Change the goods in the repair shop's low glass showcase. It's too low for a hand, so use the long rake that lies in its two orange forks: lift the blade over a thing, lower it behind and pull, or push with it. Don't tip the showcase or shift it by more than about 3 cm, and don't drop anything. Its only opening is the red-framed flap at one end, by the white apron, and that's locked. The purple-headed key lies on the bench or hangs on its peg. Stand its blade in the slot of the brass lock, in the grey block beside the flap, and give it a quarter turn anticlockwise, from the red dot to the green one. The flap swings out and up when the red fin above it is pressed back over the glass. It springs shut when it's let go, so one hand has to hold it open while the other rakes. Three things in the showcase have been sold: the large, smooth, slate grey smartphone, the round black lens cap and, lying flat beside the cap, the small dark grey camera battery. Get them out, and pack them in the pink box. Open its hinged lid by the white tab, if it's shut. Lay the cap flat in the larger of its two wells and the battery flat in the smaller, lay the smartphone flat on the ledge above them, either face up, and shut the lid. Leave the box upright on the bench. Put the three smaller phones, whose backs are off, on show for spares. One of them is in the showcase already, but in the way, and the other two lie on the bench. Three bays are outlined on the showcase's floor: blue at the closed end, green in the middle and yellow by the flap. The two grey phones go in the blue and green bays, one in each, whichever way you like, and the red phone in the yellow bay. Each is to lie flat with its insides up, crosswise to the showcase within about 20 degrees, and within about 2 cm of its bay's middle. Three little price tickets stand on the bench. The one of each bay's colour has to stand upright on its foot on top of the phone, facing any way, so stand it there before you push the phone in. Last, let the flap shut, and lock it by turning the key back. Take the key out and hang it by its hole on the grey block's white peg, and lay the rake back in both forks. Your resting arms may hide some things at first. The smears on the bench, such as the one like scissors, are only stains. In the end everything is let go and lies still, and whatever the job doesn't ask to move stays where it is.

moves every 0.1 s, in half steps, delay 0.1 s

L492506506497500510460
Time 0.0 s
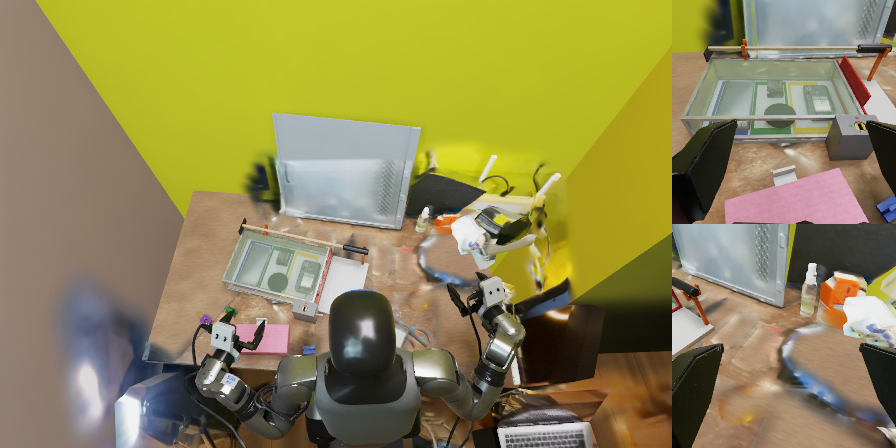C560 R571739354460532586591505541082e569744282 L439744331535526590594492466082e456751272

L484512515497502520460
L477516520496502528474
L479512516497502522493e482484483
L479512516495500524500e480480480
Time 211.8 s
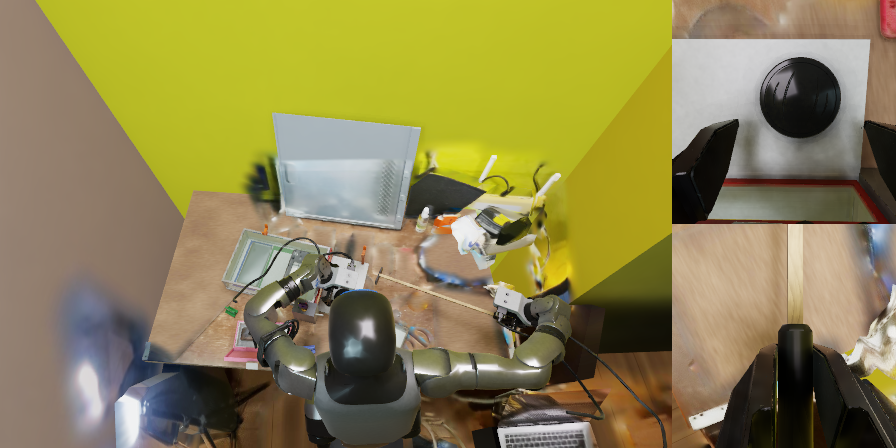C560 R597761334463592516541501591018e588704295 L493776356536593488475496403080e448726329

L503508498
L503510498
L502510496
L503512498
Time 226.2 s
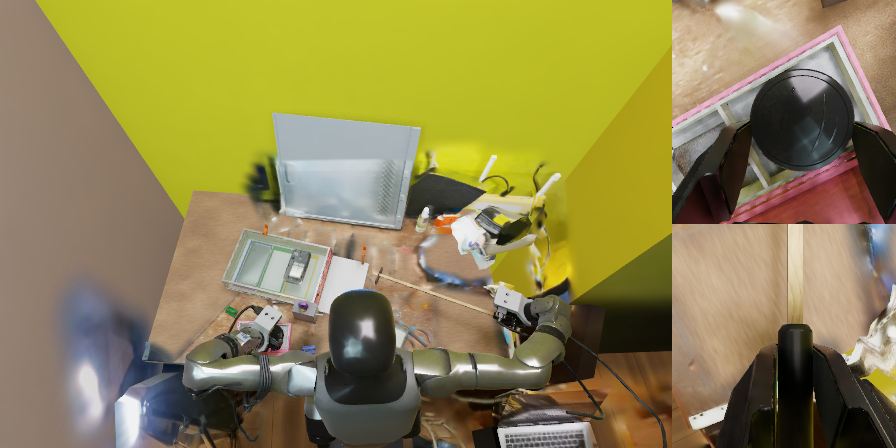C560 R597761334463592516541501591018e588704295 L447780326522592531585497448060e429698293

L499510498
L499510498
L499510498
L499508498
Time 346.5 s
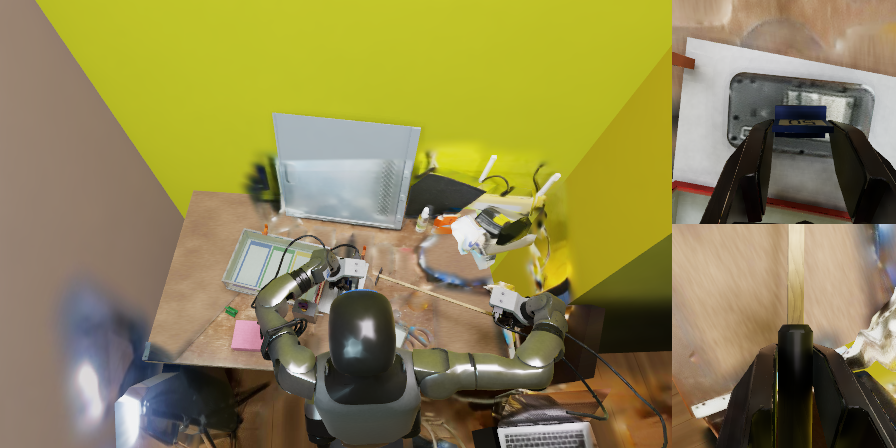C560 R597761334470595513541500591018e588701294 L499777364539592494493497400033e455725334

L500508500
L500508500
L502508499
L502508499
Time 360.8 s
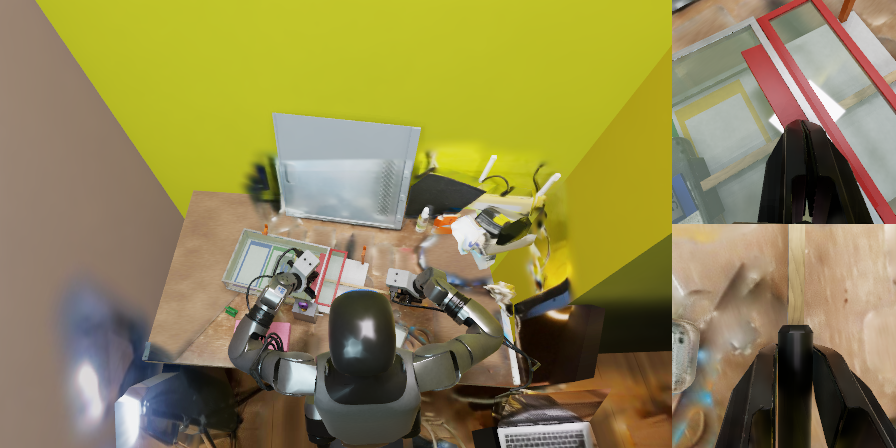C560 R536777355465593506525503597018e576727318 L478770369551570549571498430000e438737310

R445502517 L498506497
R446500518504498502490 L498506497
R446500518504498502490 L498506497
R446500518506498501490 L498506497
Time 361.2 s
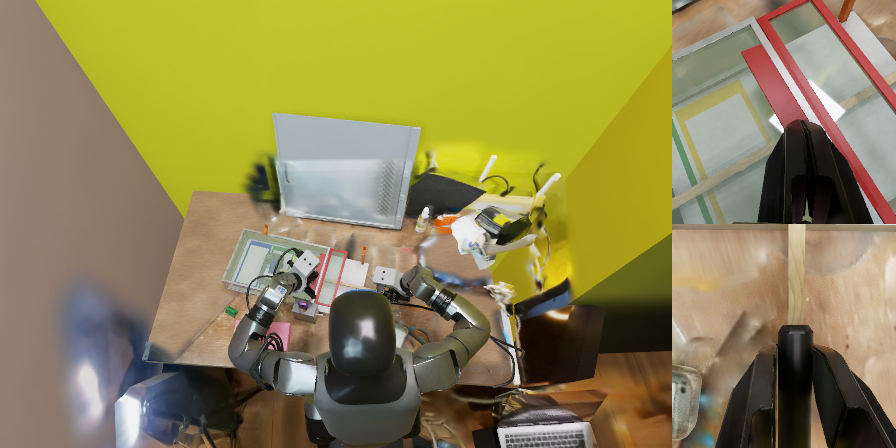C560 R527779357464593506525504597018e571730322 L478770369551570549571498429000e438737310

R462498513506498501490 L498506497
R467498512 L498506497
R465496514 L498506497
R470496513 L498506497
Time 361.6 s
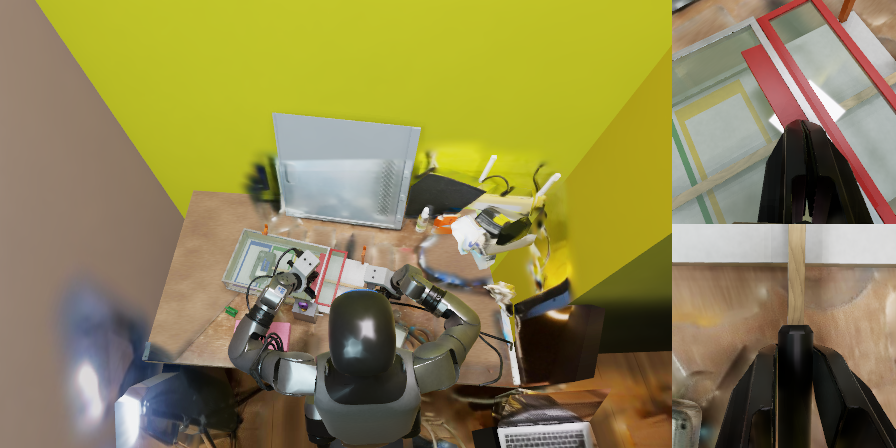C560 R522779358464593506525503597018e566732325 L478770369551570549571498429000e438737310

R471494512 L498506497
R473494510504496502490 L498506497
R470494510504496502490 L498506497
R476494508504496502490 L498506497
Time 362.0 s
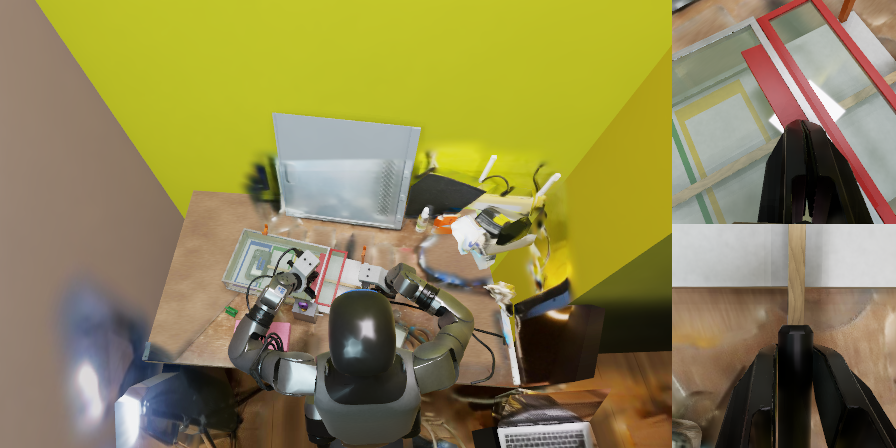C560 R518780359465593506526503597018e563733327 L478770369551570549571498429000e438737310

R476494508506496501490 L498506497
R474494509506496501490 L498506497
R472494509506496501490 L498506497
R473492508 L498506497
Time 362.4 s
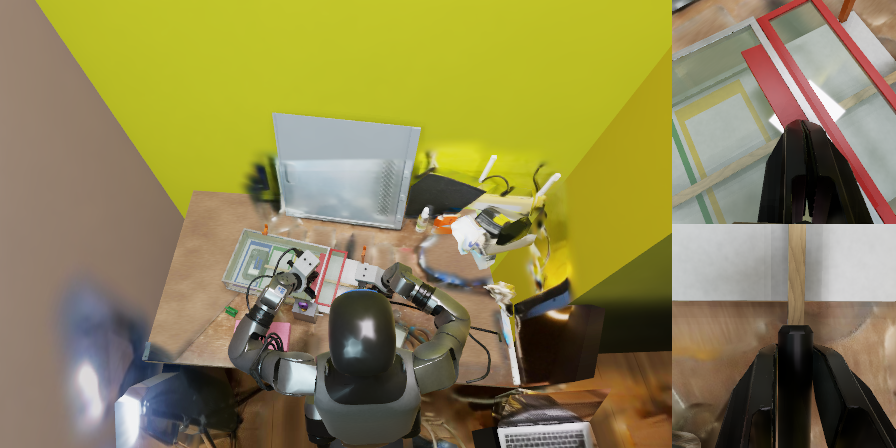C560 R516780360465593506526503597018e561733328 L478770369551570549571498429000e438737310

R479492508 L498506497
R483492508 L498506497
R485492506504496502490 L498506497
R486490505504496502490 L498506497
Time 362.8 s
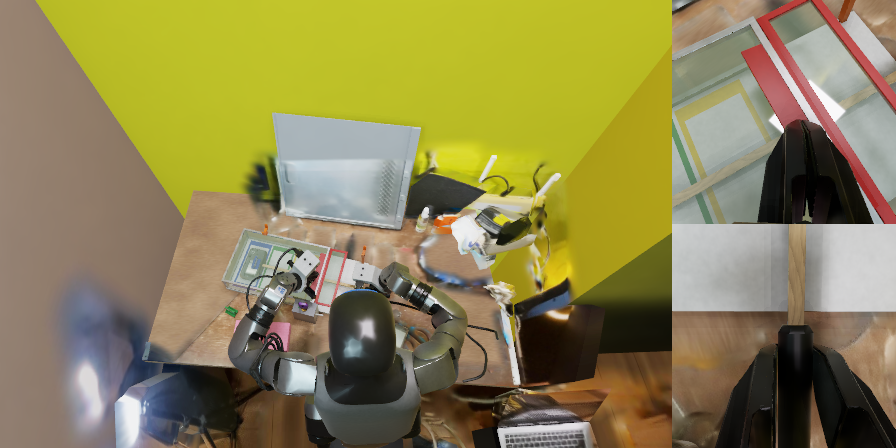C560 R515781360465593506526503597018e560733328 L478770369551570549571498429000e438737310

R486490505504496502490 L498506497
R486490505504496502490 L498506497
R486490505504496502490 L498506497
R486490505504496502490 L498506497
R486490505505496504490 L498506497
R486492505504496502490 L498506497
R488492504504496502490 L498506497
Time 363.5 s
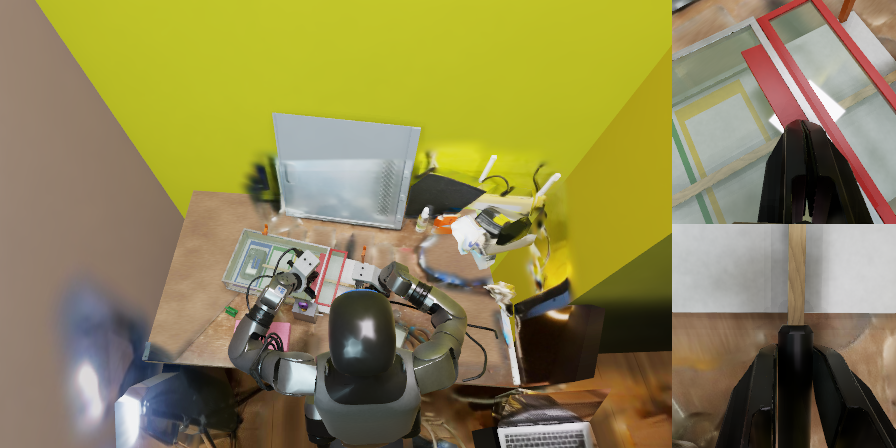C560 R515780360465594506526503597018e559733329 L478770369551570549571498429000e438737310

R488492504504496502490 L498506497
R488492504504496502490 L498506497
R488492504504496502490 L498506497
R488492504 L498506497
R488492504 L498506497
R490492503 L498506497
R490492503 L498506497
R490492503 L498506497
R488492504 L498506497
R490492503 L498506497
R490494503 L498506497
R488494501 L498506497
R490494503 L498506497
R490494503 L498506497
R502492499 L498506497
R513492498503498500490 L498506497
R522490493502498499490 L498506497
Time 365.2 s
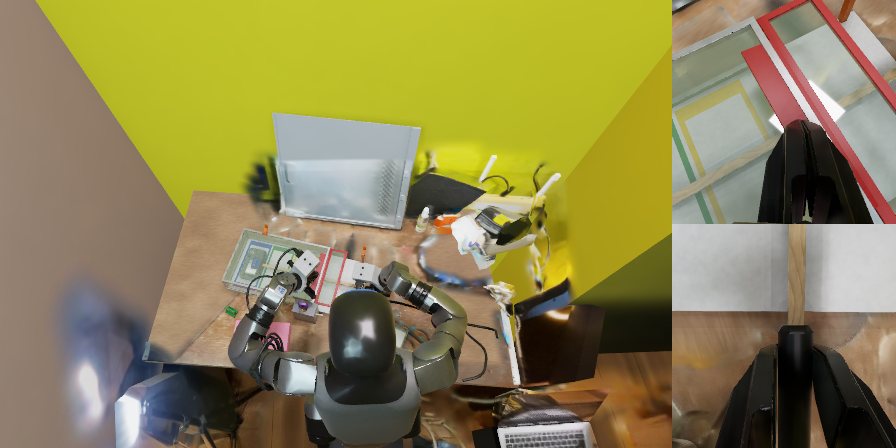C560 R515780361466594507525502597018e560733329 L478770369551570549571498429000e438737310

R520490493 L498506497
R524492492500500500490 L498506497
R524492492 L498506497
R526492491500500500490 L498506497
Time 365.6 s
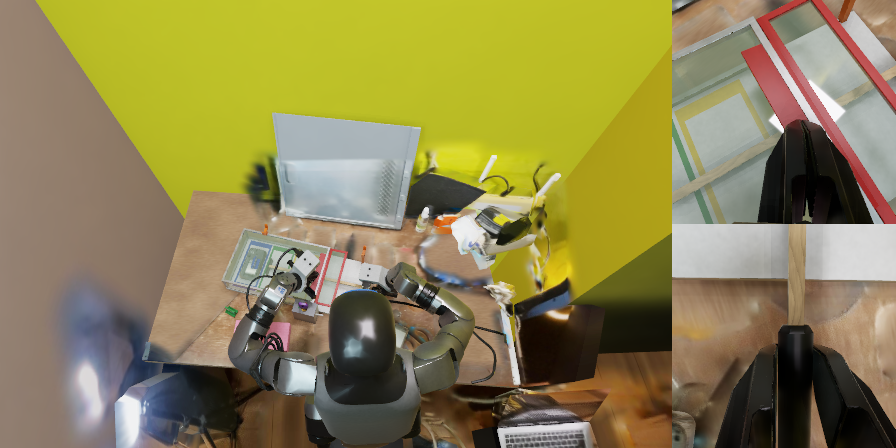C560 R521779360468594508525501597018e564732327 L478770369551570549571498429000e438737310

R523492490 L498506497
R523492490 L498506497
R523492490 L498506497
R524492492500498500490 L498506497
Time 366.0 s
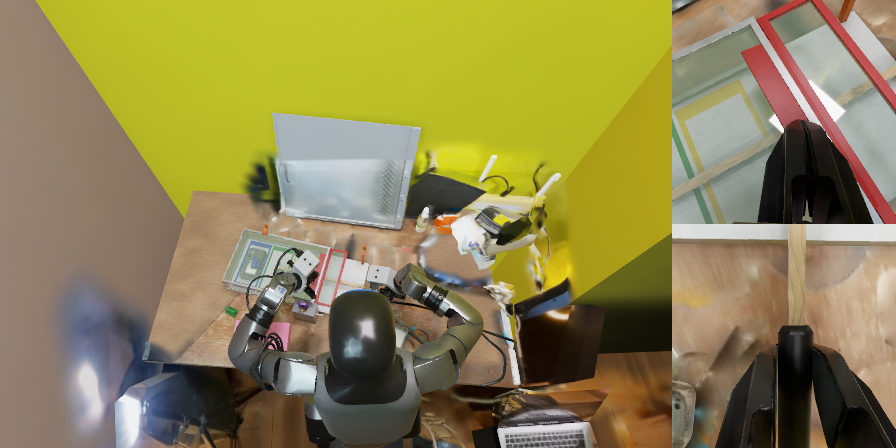C560 R526779358469595508526501597018e568730325 L478770369551570549571498429000e438737310

R520492493 L498506497
R521492492 L498506497
R524494489 L498506497
R526494491 L498506497
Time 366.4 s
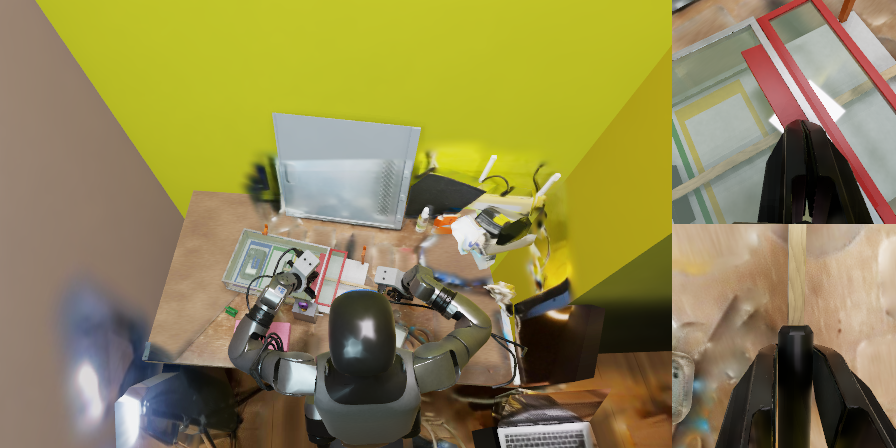C560 R532778357470595507526501597018e572729322 L478770369551570549571498429000e438737310

R522492493 L498506497
R521490494501498502490 L498506497
R522490493 L498506497
R524492492 L498506497
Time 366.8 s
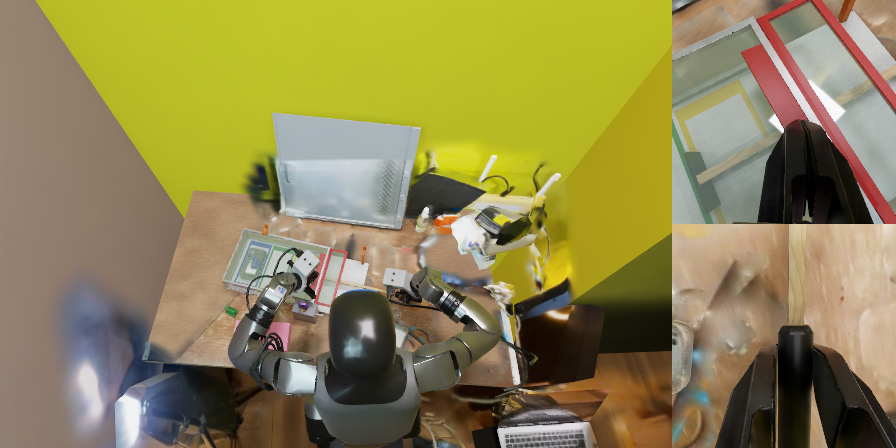C560 R537777355471595507526501597018e576727319 L478770369551570549571498429000e438737310

R524492492 L498506497
R522492493501498502490 L498506497
R522490496 L498506497
R524490495 L498506497
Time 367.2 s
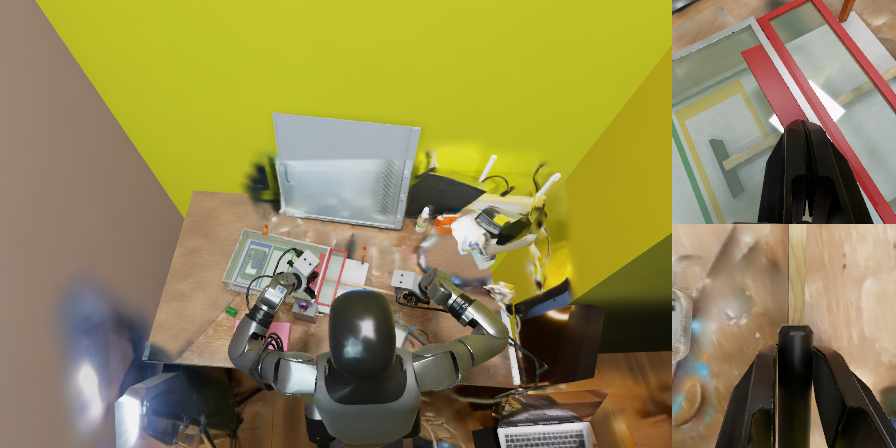C560 R543777354472596507526501597018e579725316 L478770369551570549571498429000e438737310

R524492495 L498506497
R524490495500498500490 L498506497
R524490495 L498506497
R528490494 L498506497
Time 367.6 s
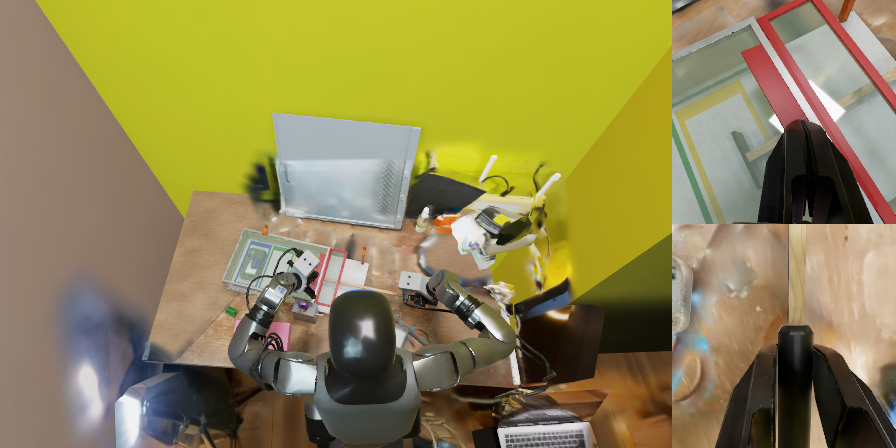C560 R548776352472596506525501597018e581722313 L478770369551570549571498429000e438737310

R528490494 L498506497
R526488495500500500490 L498506497
R526488495 L498506497
R528488494502500499490 L498506497
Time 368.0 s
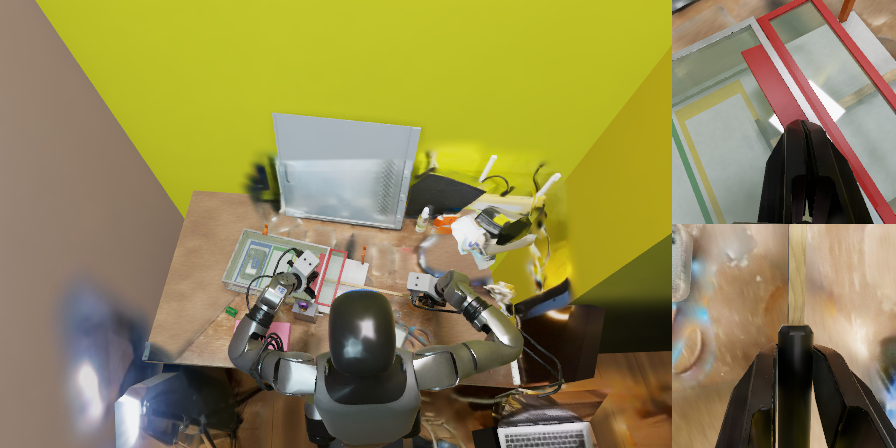C560 R553775351473596506525501597018e584719310 L478770369551570549571498429000e438737310

R529488496 L498506497
R528486497502500499490 L498506497
R526488495 L498506497
R529488496499500498490 L498506497
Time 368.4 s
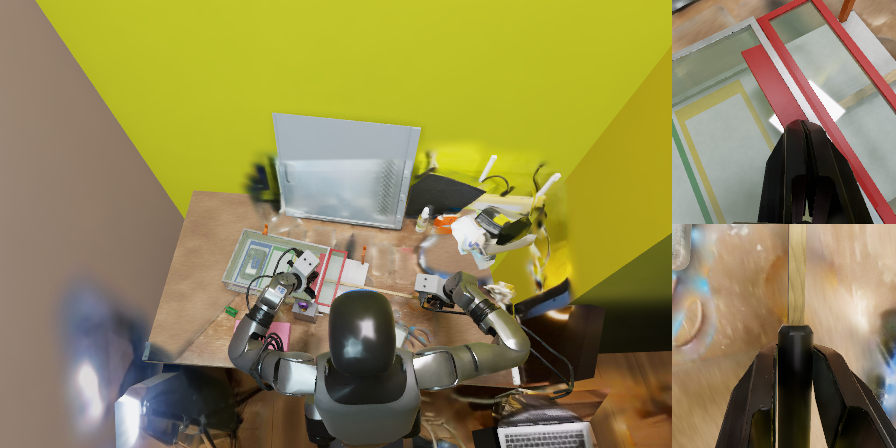C560 R558773349475597506525501597018e585716308 L478770369551570549571498429000e438737310

R528488494 L498506497
R528488494500502500490 L498506497
R528488491502502499490 L498506497
R528486494 L498506497
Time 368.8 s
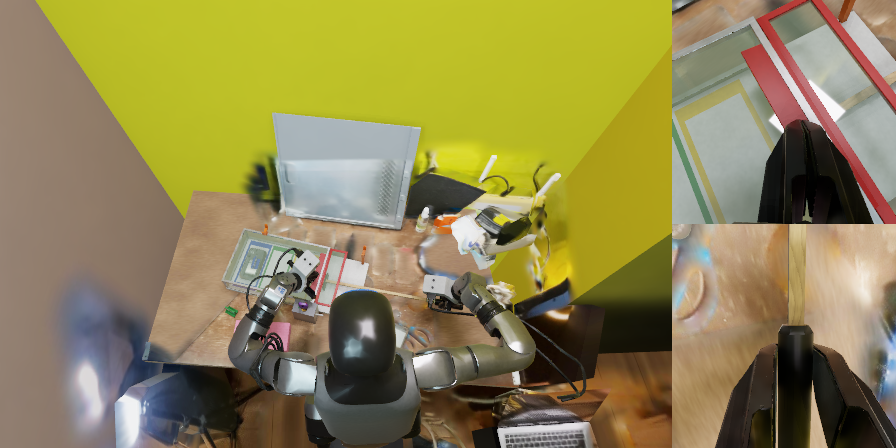C560 R563772348477597505525502597018e586713305 L478770369551570549571498429000e438737310

R528486497502502499490 L498506497
R526486495 L498506497
R530486493500502497490 L498506497
R531486492 L498506497
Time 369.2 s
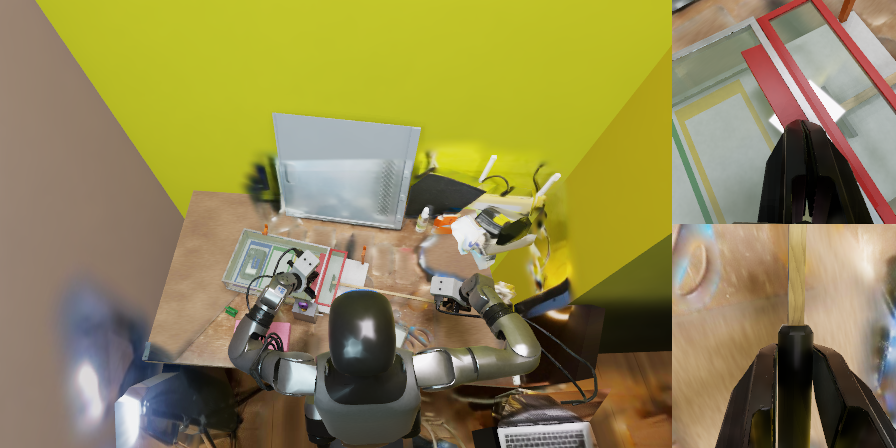C560 R569770345478598504526502597018e587710303 L478770369551570549571498429000e438737310

R526486495502502499490 L498506497
R528486494 L498506497
R528484494502502499490 L498506497
R531484494e502486486 L498506497
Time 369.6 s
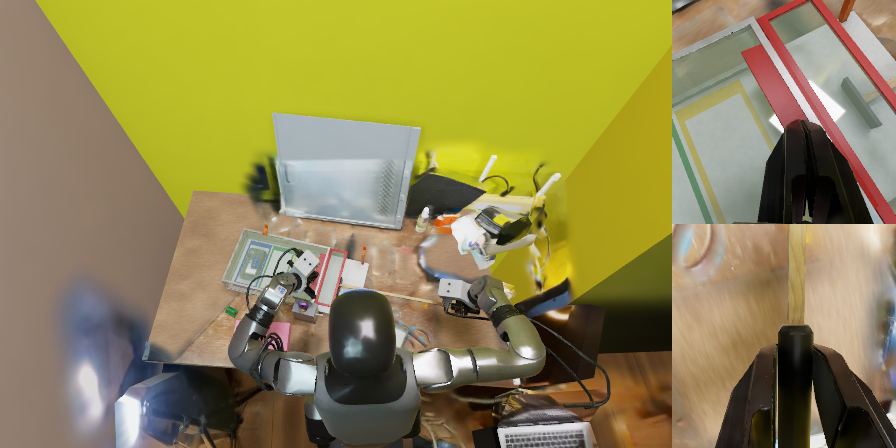C560 R574769343480598503526502596018e588706301 L478770369551570549571498429000e438737310

R529484496e500486487 L498506497
R530484497503502500490 L498506497
R527482500 L498506497
R526484498504506502490 L501502494
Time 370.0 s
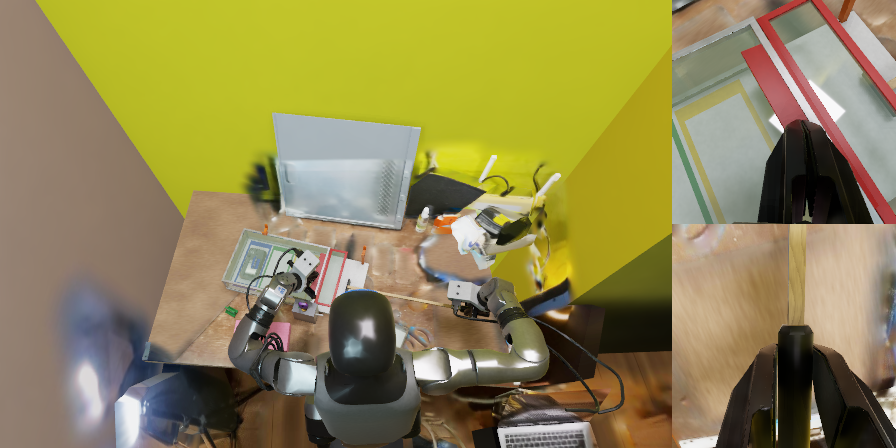C560 R579767341481598503527502596018e588703299 L478770369551570549571498429000e438737310

R528486494504508502490 L504500495
R530486497504508502490 L505496494
R530484500505508504490 L508492494
R532484499507508502490 L511488494
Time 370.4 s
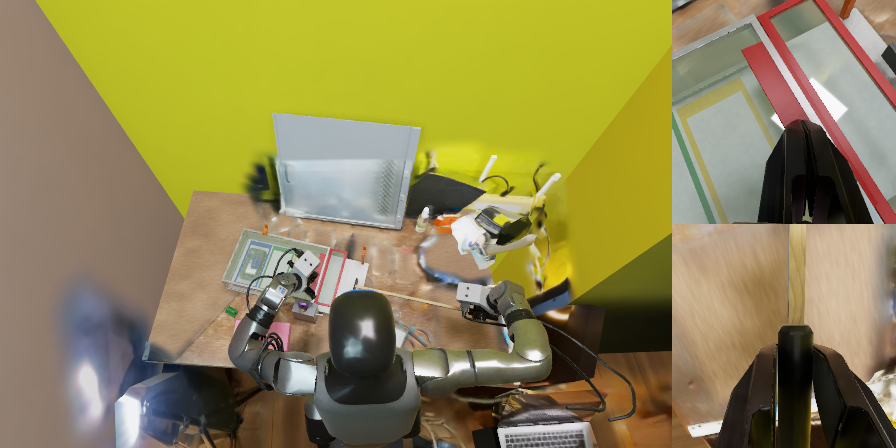C560 R584765339481598503531503595018e587699298 L478770369549572549571499430000e439737310

R532484496506508501490 L512488496
R521486504507506502490e499496496 L513486498
R520484510508506504490e503506490 L516486498
R527486502507506502490 L519488498
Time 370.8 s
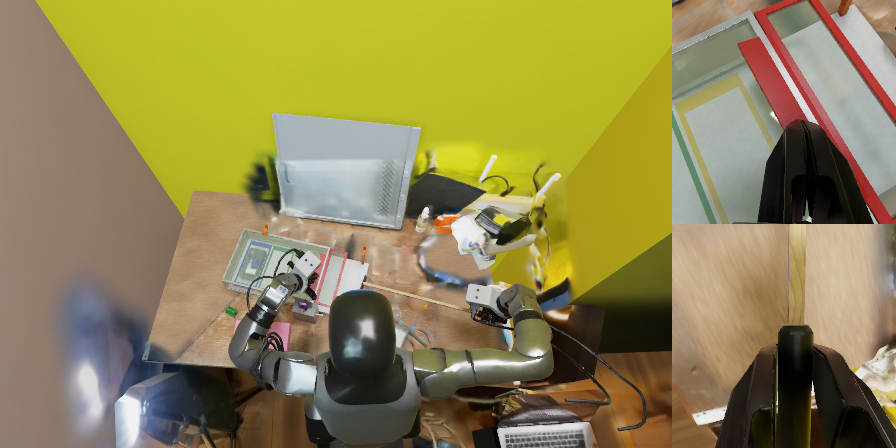C560 R589764337480598505534502594018e587696297 L478769368548573548572498431000e439737310

R538488491503508500490 L520488500
R535488494504508502490 L520486500
R535486496504508502490 L517486500
R534490489501510502490 L519486498
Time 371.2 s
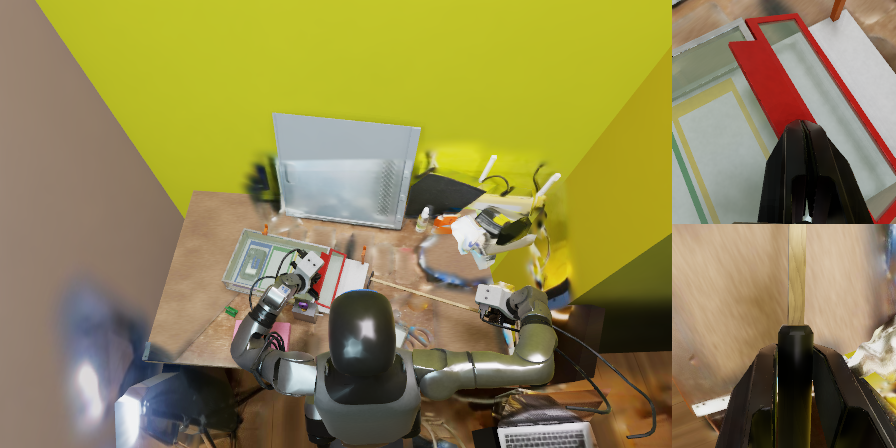C560 R594762336479598507538501593018e587697296 L481768367549573548572498430000e440737311

R528492491501508502490 L516488501
R516494495 L524484499
R509498498 L529480498
R505500496 L535478496
